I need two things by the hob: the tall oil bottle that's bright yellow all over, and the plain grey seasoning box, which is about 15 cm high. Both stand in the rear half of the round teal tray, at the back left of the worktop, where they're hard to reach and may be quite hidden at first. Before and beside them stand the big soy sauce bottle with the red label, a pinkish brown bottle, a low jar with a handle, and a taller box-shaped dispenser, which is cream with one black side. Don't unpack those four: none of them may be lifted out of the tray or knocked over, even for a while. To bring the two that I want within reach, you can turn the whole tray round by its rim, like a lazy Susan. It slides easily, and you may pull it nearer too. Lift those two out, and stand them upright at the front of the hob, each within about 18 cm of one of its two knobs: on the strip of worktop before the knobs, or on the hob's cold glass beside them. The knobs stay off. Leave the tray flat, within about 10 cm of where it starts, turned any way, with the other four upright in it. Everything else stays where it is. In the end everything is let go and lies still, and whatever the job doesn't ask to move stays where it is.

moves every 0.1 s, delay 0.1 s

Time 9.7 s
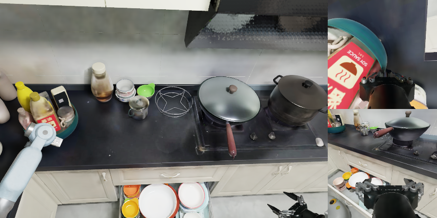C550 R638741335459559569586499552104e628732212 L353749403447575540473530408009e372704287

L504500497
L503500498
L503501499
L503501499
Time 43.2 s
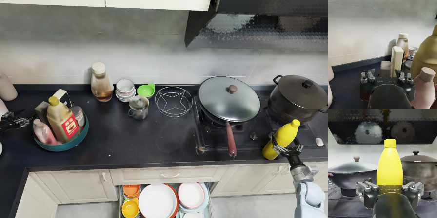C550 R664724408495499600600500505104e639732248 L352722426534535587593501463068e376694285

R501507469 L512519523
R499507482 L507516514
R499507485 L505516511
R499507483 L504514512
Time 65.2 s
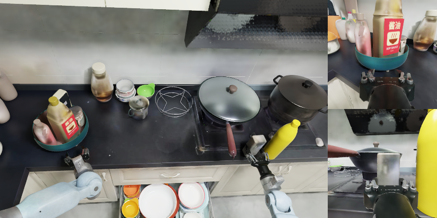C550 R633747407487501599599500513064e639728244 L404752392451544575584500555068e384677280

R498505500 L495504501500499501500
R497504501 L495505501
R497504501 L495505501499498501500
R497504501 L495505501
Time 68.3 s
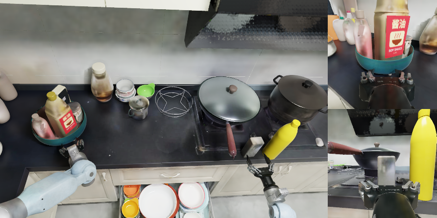C550 R636750393487500599599501513092e636729232 L393753405449544574583502556069e385679285

R501496479 L488498514
R499499490 L488498513
R498502497 L488499514
R499502499 L488498514
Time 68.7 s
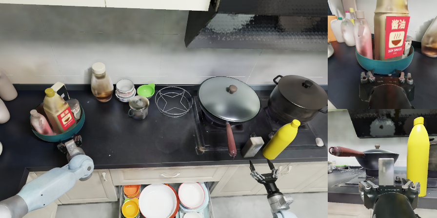C550 R636748386487500599599501513092e634729224 L390753410449544574583501556069e384681286

R499502499 L492498509
R499502499 L493498507
R500502499 L493499507
R500502499 L493499508
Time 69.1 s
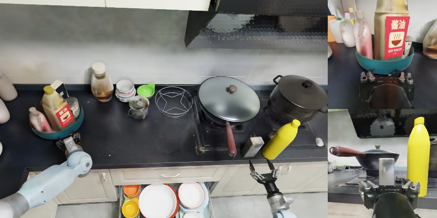C550 R636748386486500599599501514092e634729224 L387753414449544574583501556069e384682288

R500502499 L494499506
R500502499 L494499506
R500502499 L494498506
R500502499 L494498506
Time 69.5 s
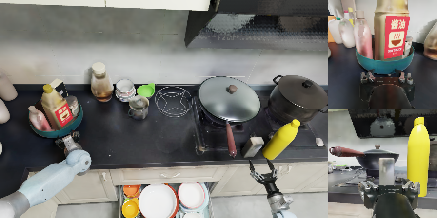C550 R636748386486500599599501514092e634729224 L386753416449544574583501556069e385683289

L495498505
L496499503
L497499502
L498499502
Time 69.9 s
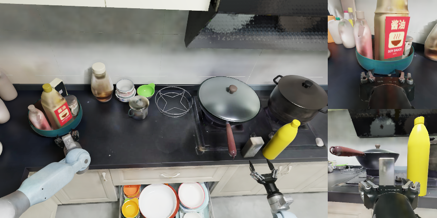C550 R636748386486500599599501514092e634729224 L385753417449544574583501556069e385683289

L498499502
L498499501
L498499501
L498499501
L498499501
L498499501
L498499501
L498499501
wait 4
L505494492
L510490485
L514490483
L510496490
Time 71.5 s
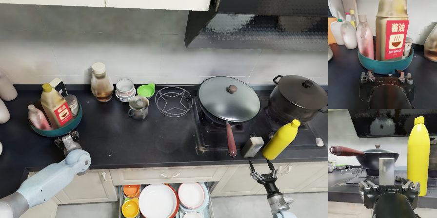C550 R636748386486500599599501514092e634729224 L386750414448543574582501557069e384682287

L508497491
L507496490
L508496491
L507497492
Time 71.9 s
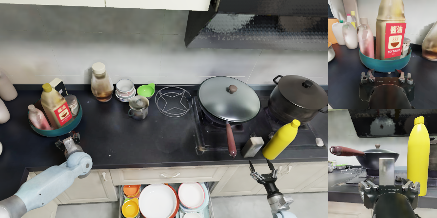C550 R636748386486500599599501514092e634729224 L389748410448543574582501557069e384680285

L506498493
L506498494e496503497
L506498494e496504497
L506499495
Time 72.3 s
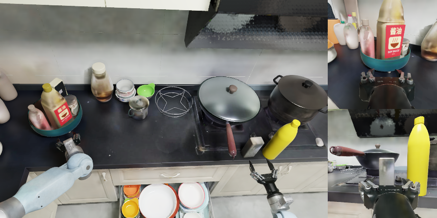C550 R636748386486500599599501514092e634729224 L390747408448543574582501557069e383680284

L506500495
L504499496
L503500498
L502500499
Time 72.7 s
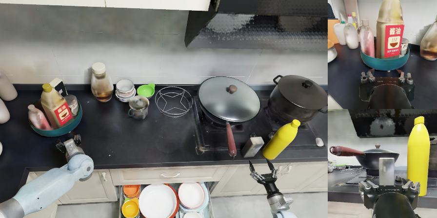C550 R636748386486500599599501514092e634729224 L391747407448543574582501557069e383680283

L502501499
L502501499
L502501499
L502501499
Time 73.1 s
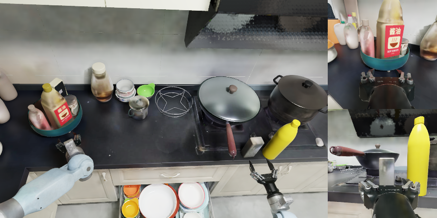C550 R636748386486500599599501514092e634729224 L391747407448543574582501557069e383680283

L502501499
L502501499
hold
hold
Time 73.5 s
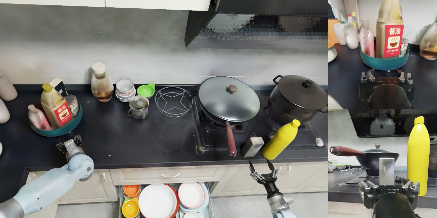C550 R636748386486500599599501514092e634729224 L392747407449543574582501557069e383680283

hold
hold
hold
hold
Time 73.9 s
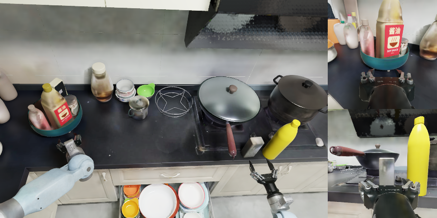C550 R636748386486500599599501514092e634729224 L392747407449544574582501557069e383680283

done
